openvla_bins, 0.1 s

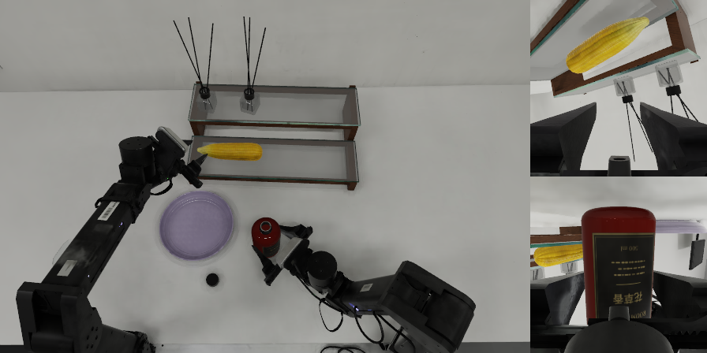R 1 152 871, -74 -46 48, -65 68 -35, 69. L -170 -66 864, 52 -43 74, -73 -67 13, 47. Camera 906, -2 -47 -88

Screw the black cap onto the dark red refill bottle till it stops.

128 128 128 128 128 128 82 129 145 129 115 122 140 136
